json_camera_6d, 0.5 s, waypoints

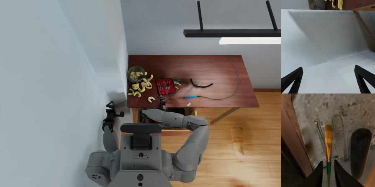R 48 225 1464, 4 30 95, -99 -10 8, 20. L -231 104 1233, 4 -66 75, 0 75 66, 89. Camera 1278, -2 -43 -90
{"right": {"position": [0.048, 0.225, 1.464], "rotation": [-0.118, 0.948, -0.295, -0.992, -0.100, 0.075], "gripper": 0.020}, "left": {"position": [-0.231, 0.104, 1.233], "rotation": [0.999, 0.027, -0.024, -0.004, 0.749, 0.662], "gripper": 0.089}}

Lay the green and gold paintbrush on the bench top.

{"right": {"position": [0.046, 0.221, 1.466], "rotation": [-0.114, 0.948, -0.296, -0.993, -0.097, 0.072], "gripper": 0.019}, "left": {"position": [-0.231, 0.104, 1.233], "rotation": [0.999, 0.027, -0.024, -0.004, 0.749, 0.662], "gripper": 0.089}}
